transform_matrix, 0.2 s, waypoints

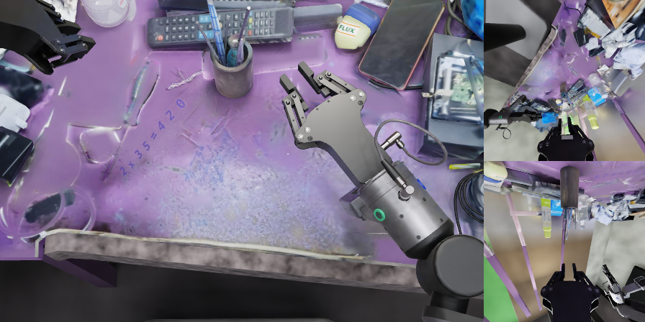R 437 -61 244, 82 57 -1, -57 82 -3, 17. L 434 159 343, 30 -41 -86, 80 60 -1, 15. Camera 151 9 851, 30 -1 -95, -1 -100 1
right matrix: 0.014 -0.573 0.819 0.437 -0.029 0.819 0.574 -0.061 -0.999 -0.032 -0.005 0.244; gripper: 0.017
left matrix: -0.516 0.803 0.298 0.434 0.689 0.596 -0.412 0.159 -0.509 -0.008 -0.861 0.343; gripper: 0.015

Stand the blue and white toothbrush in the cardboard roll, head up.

right matrix: 0.020 -0.589 0.808 0.437 -0.027 0.808 0.589 -0.069 -0.999 -0.034 0.001 0.258
left matrix: -0.517 0.803 0.298 0.435 0.689 0.596 -0.413 0.159 -0.509 -0.008 -0.861 0.343; gripper: 0.014
